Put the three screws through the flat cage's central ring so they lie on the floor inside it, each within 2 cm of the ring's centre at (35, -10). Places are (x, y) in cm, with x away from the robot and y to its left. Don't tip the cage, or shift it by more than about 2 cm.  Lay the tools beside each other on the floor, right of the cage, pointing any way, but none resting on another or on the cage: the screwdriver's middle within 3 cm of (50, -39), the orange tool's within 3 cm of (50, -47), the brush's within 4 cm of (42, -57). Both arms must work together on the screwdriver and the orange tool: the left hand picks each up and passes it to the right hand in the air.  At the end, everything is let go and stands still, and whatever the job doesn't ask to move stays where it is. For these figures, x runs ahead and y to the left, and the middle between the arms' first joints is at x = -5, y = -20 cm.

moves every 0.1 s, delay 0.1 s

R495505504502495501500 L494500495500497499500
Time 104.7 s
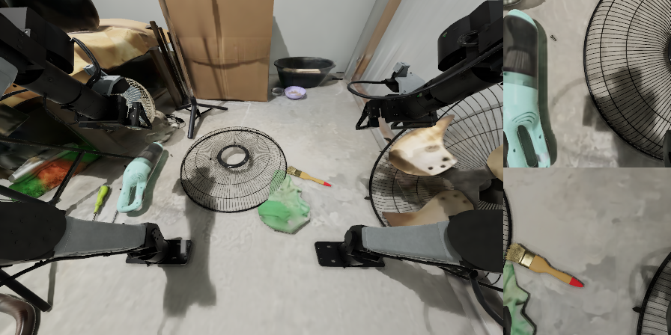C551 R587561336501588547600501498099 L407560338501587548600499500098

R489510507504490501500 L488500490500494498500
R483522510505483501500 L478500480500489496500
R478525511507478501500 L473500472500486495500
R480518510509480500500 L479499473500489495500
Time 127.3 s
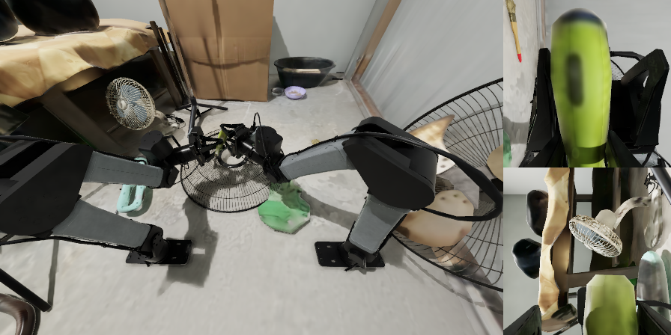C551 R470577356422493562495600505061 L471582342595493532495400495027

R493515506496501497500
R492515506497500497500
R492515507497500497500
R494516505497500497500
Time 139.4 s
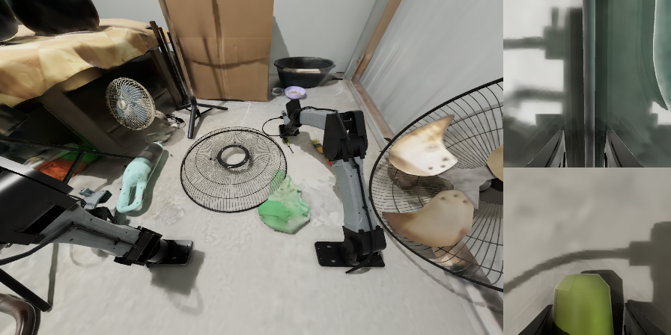C551 R545633417491586550598500518044 L361633291496598520598501518027

R500453493505499501506 L509509498
R500448488508499502506 L508508498
R501445482509499502500 L508507497
R501445480509499502511 L508507497500500497473
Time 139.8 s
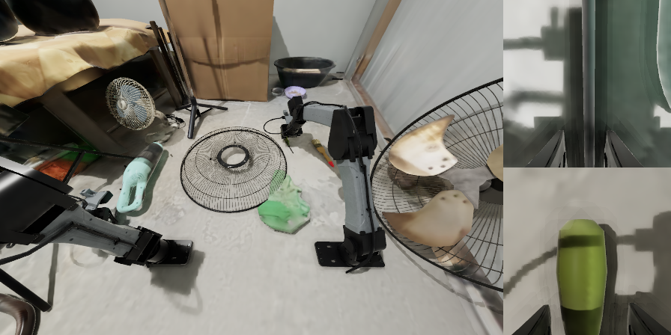C551 R547627407492589544598500518049 L361634290496598520598501518027

R501447482510499502511 L508507497500500497473
R501452480508499502506 L506507497500500498489
R499462488508499502500 L507506497
R498464491508499502500 L507506497
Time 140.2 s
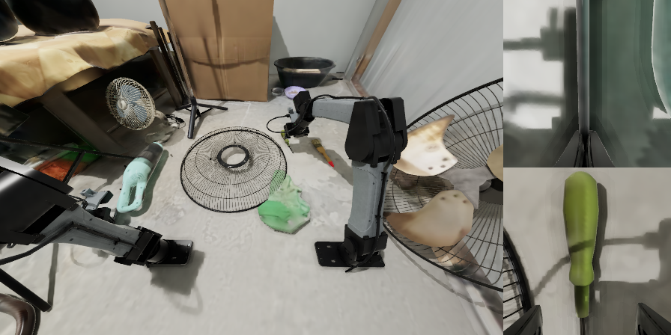C551 R549618396493590543598500518060 L362634291496598520598500518005

R497467493509499502500 L507506497
R497468492508499502500 L507506497
R496467496509499502500 L507506497
R496467501510500502500 L507506497
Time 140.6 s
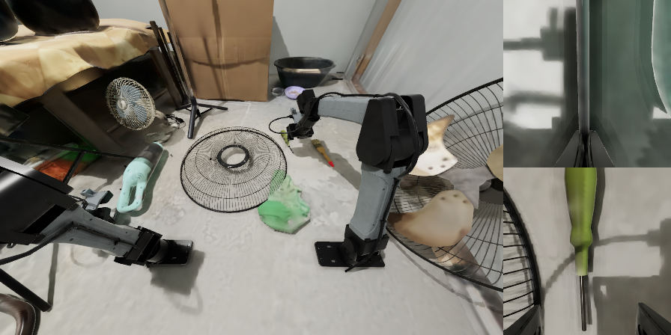C551 R550614389493591541598500518060 L362634291496598520598500518005

R495471504510500502500 L507506497
R495474506510500502500 L507506497
R495475507510499502500 L507506497
R495474507510500503500 L507506497
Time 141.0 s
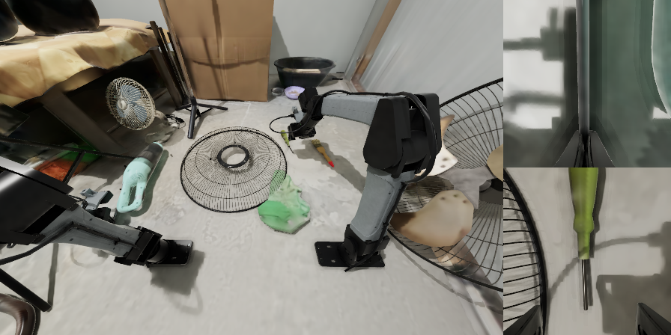C551 R550612385493591540598500518060 L362634291496598520598500518005

R495473508511500503500 L507506497
R495472508511500503500 L507506497
R495473509511500503500 L507506497
R494475512511500503500 L507506497
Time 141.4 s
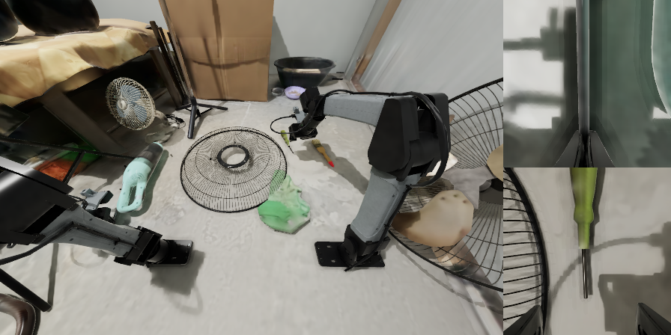C551 R551611383493591540598500518060 L362634291496598520598500518005

R494477514510500503500 L507506497
R494478515510500502500 L507506497
R494479515510500502500 L507506497
R494478516511500503500 L507506497
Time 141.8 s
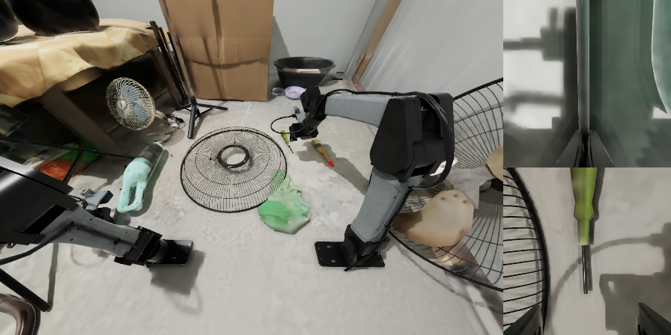C551 R551610382493591540598500519060 L362634291496598520598500518005

R494478517511500503500 L507506497
R496480516510500502500 L507506497
R497486512507500502500 L507506497
R497492509504500501500 L507506497
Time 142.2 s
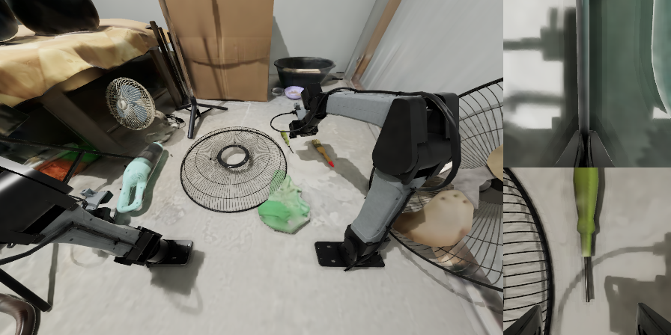C551 R550606385491588546598500519060 L362634291496598520598500518005

R498495506 L507506497
R499497504 L507506497
L507506497
R501503499 L507506497
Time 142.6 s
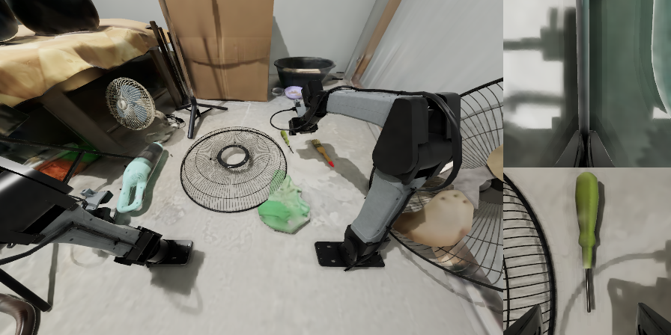C551 R549604387491587549598500518060 L362634291496598520598500518005

R500504499 L507506497
R501504499 L507506497
R501503499 L507506497
R501503499 L507506497
R501504499 L507506497
R501503499 L507506497
R500503499 L507506497
R500503499 L507506497
R501503499 L507506497
R500503499 L507506497
R500503499 L507506497
R500503499 L507506497
R491502493497501503500 L505499497
R481501487495502506500 L502492496499500497496
R470497479493503509500 L498486497500500496496
R462493475493504511500 L493480499501500496496
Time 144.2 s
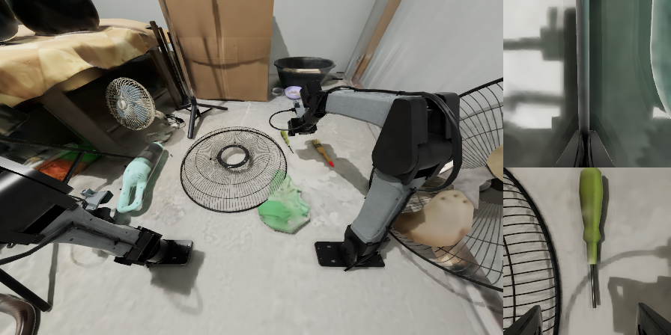C551 R545605384489588546598504517060 L362633290497598520598499517005

R462489475493505512500 L490477501503500497496
R463485474494507513495 L495474503505502494496
R464480474495508514495 L502472504507504491496
R463477473496509515500 L504468505508506489496
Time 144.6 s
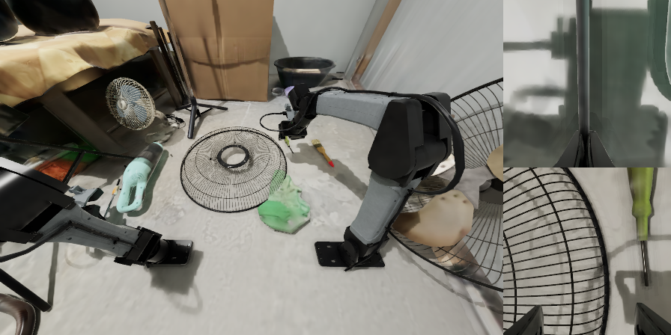C551 R533606377481590538598515513055 L357627291498598521599498517005

R474478480498507512500 L507476505507505491496
R474480480497507512494 L519474507507505490496
R472482478497508513494 L529472509507506489496
R466482474496509515500 L533464512508507488496
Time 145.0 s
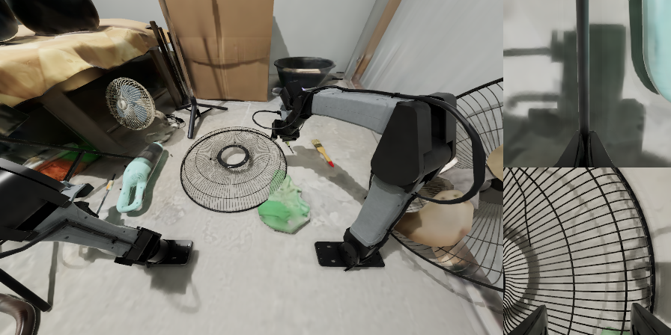C551 R523602371474589537597526506050 L359621291507597525599490512005

R473483479498507512500 L525467511507506492496
R473485478498507513493 L530467513506506493496
R473487479498509513493 L538468514506507492496
R468487476498510515500 L544465516506508491496
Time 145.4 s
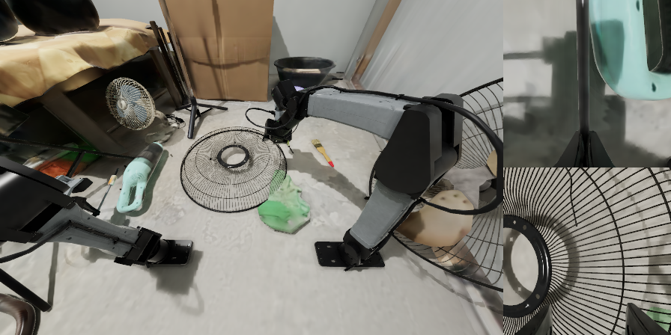C551 R514599365466587535593536499043 L365614294514595527598484506005

R463484474500510516494 L547464517505508491496
R462482475501511517494 L549466517504508490496
R463481477502512518500 L551470517503507489496
R464481479502512519500 L552473516502506489496
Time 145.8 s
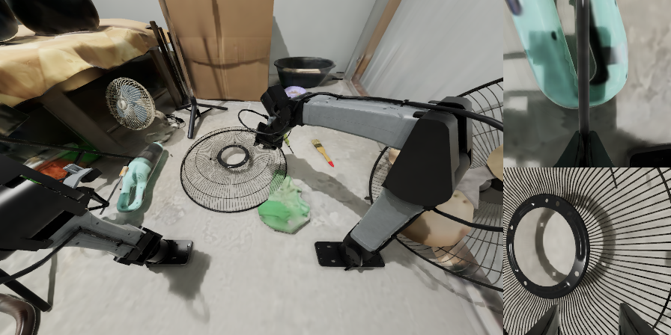C551 R501596355458583535587548491038 L377607299523594527597478495005

R465482480503513518500 L553476516502506489496
R466482482504514518500 L554477516501505489496
R477483491504512514500 L540482510501502490496
R479483493505512514500 L541486509500501489496
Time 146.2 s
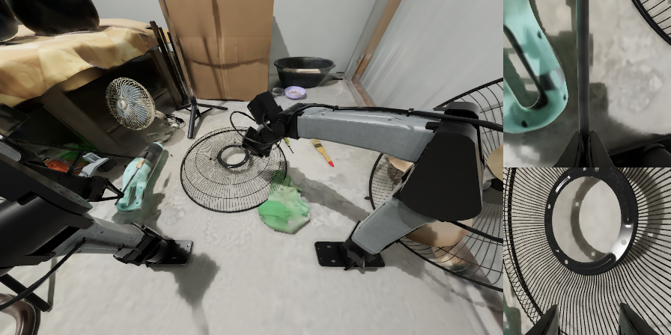C551 R488595346449577538579560484038 L390602305531592523595473484005

R478483494505513516500 L543488509499502489496
R474484490506514517500 L552487513498504489496
R479485491505510514500 L543489508499502490496
R483485497506510514500 L542491507498500489496
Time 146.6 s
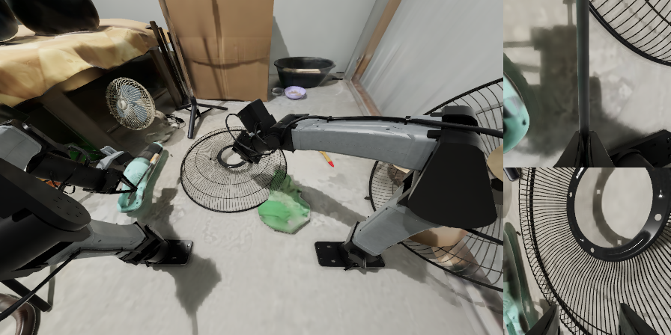C551 R480594341444571543570568478038 L401600309537591519592468477005

R487487502506510514500 L543493507497500489496
R486490501505510515500 L552493510496503489496
R488490500505508512500 L540492507498501491496
R492491501504506510500 L538492508498499491496
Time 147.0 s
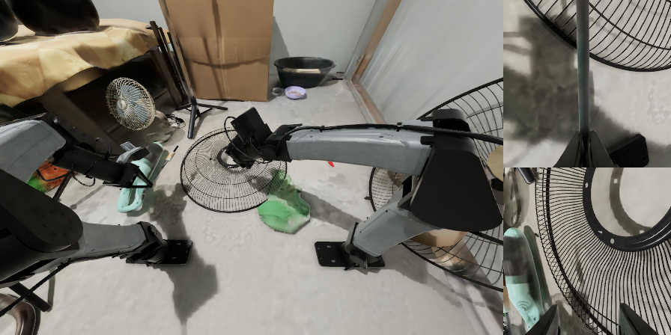C551 R475594340440565547561575475038 L413600312544589513588461473005

R497495505504506508500 L539493510497499491496
R499500505503505506500 L547494513497502491496
R500501504503504504500 L536494509498500492496
R500499503503503503500 L534495510497499492496
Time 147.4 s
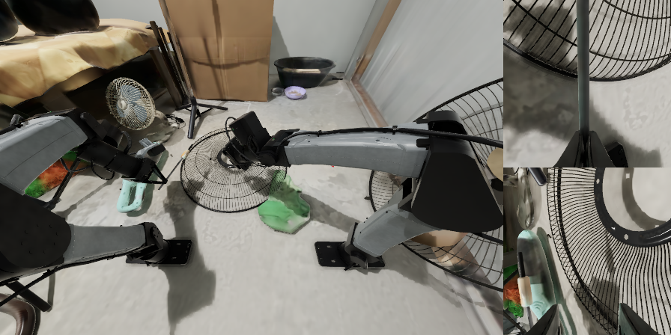C551 R474593341438561550556578474038 L425599315548587508585457469005

R501500503503503502500 L536495512496499492496
R502502502503503501500 L545495515496502492496
R503503502502502500500 L547492517497502491496
R503502501 L546490520498501492496
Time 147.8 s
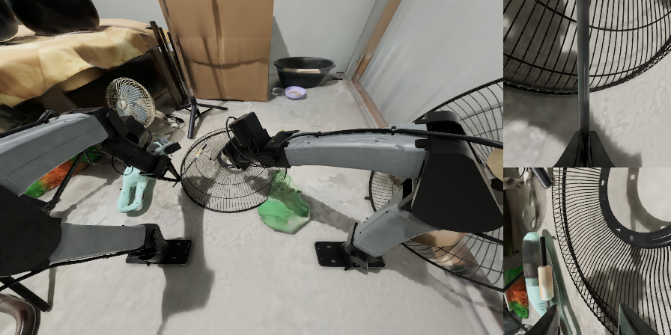C551 R474594341439560551555579474038 L436600317551586500581451468005

R501498502 L544488522499500492496
R501498501 L532488517499499493496
R501498500 L527489515499499493496
L525489514499499494496
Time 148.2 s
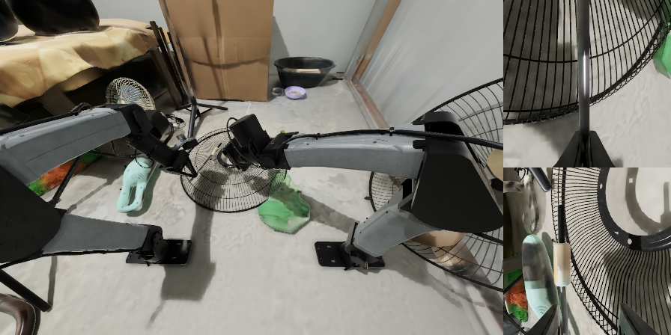C551 R474594341439559553555580474038 L446600322554584496578448467005

L525490513500500494496
R500498500 L524490511500501494496
R500498500 L520490510500500495496
R500498500 L516490509500500495496
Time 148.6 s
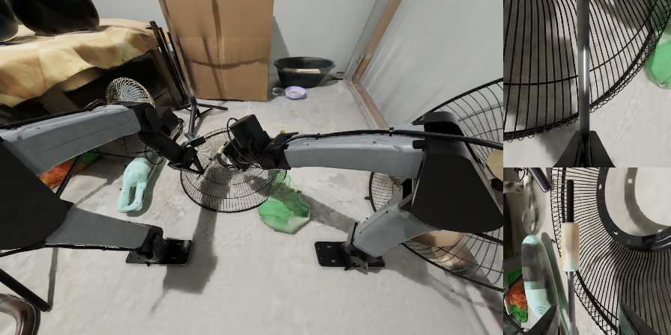C551 R474594341439559553555580474038 L452600324555583494577446466005

L515491508500500495496
L514491507500500496496
L514491507500501496496
R500498500 L514491507501501496496
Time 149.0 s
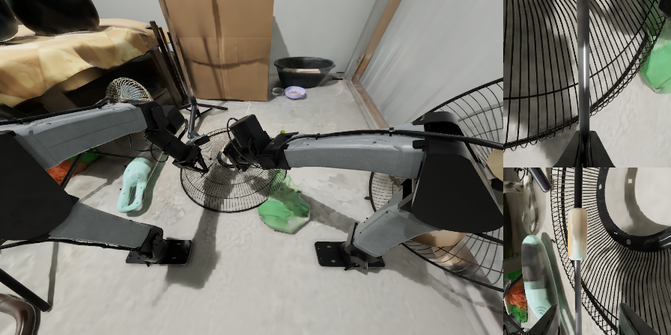C551 R474594341439559553555580474038 L455600326556583492576445466005

L512491507501500496496
L509491505500500496496
L507491504501500496496
L506491503501500496496
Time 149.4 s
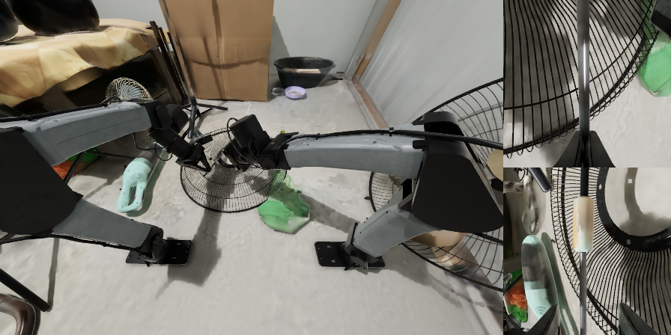C551 R474594341439559553555580474038 L457600327556582492576445466005

L506491502501500496496
L506491501500500496496
L505492501500500497496
R500498499 L503494501
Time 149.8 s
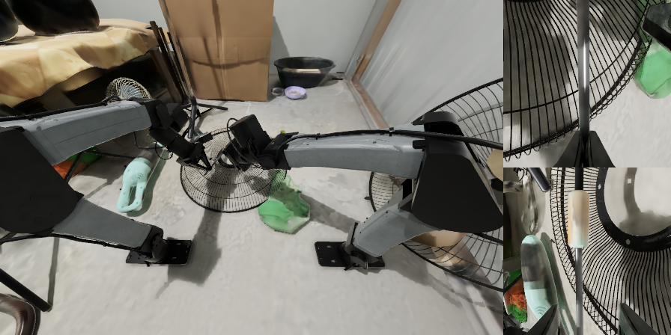C551 R474594341439559553555579474038 L458598328558581493575443465005

R499498500 L502497499
R499497500 L500499498
L499501498
L499501498
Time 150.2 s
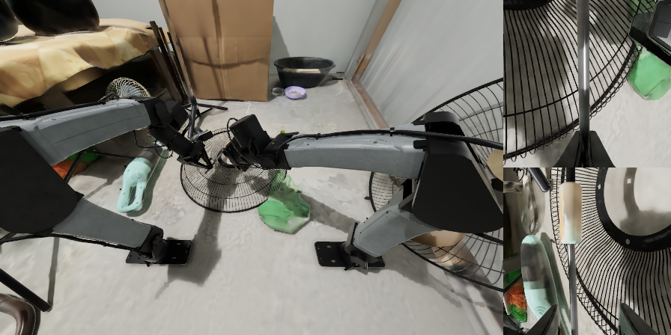C551 R474594341439559553555579474038 L459598328559580493574442465005

hold
hold
hold
hold
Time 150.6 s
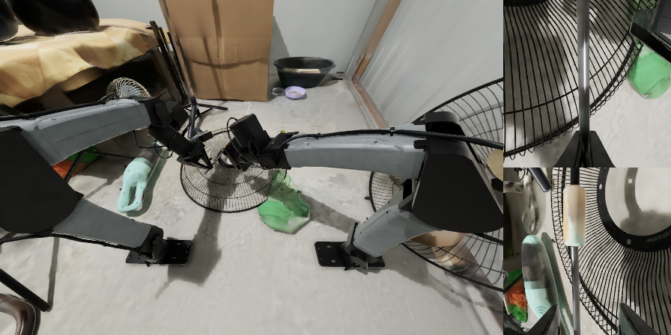C551 R474593341439559553555580474038 L458598328559580492574442465005

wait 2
R496501503499500501500
R492502506499499501500
R487506512
R484513514498499500500
R485523515497500498500
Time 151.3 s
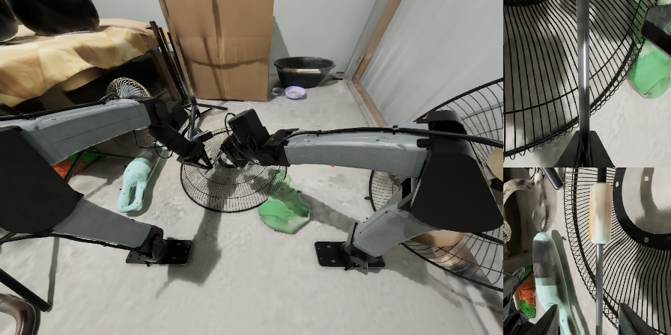C551 R470589343436556552552582476038 L458598328559580492574442466005

R488526514497500498500
R490523512
R491519511
R491516511
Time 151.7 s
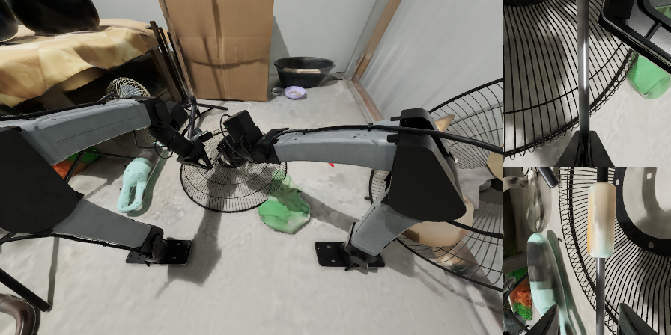C551 R468594345437558551554580474038 L458598328559580492574442466005

R492515509
R493516509
R493517509
R493518510
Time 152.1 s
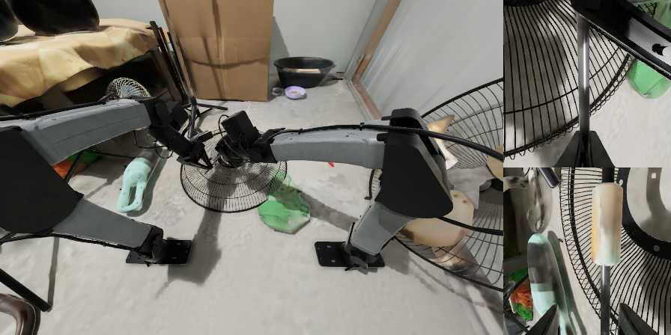C551 R466594347436558551553581475038 L458598328559580492574442466005

R494517509
R496515507
R497514506
R497513506
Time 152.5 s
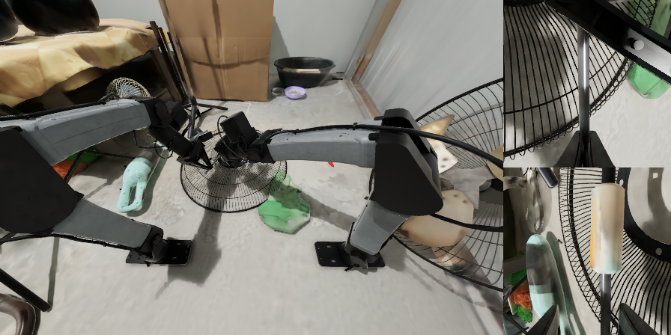C551 R465595347436558551553581475038 L458598328559580492574442466005

R497513505
R498513506
R498513504499501498463
R500508503499501499463
R500502501499500500483
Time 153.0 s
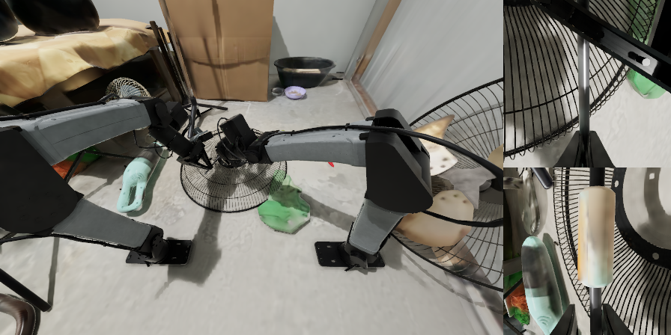C551 R465599348438560550555579473005 L458598328558581492575443466005

R499497501
R499497501
R499497501
R499497501
R499497501
R499498501
R499497501
R499498501
R499497501
R499497501
R499498501
R499498500
R499498500
R499498501
R499498500
R499498500
R499498501
R499498500
R499498500
R499498500
R499498500
R499498501
R499498501
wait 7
L501499499500500499522
L501499499500500499522
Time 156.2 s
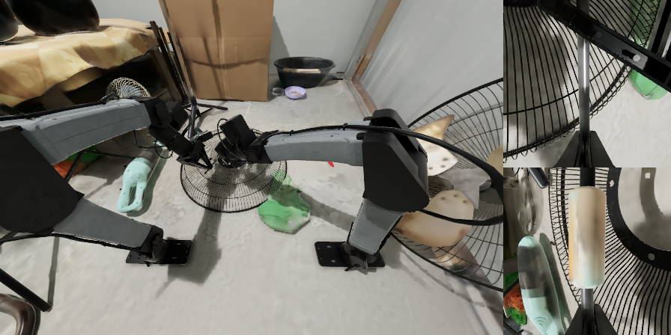C551 R465599349437560550554580473005 L458598328559581492574443465008

L501499500500500499517
R506512496498500495496 L498499503
R509520493497500493496 L497499505501497501500
R509520493496500493496 L497499505501497502500
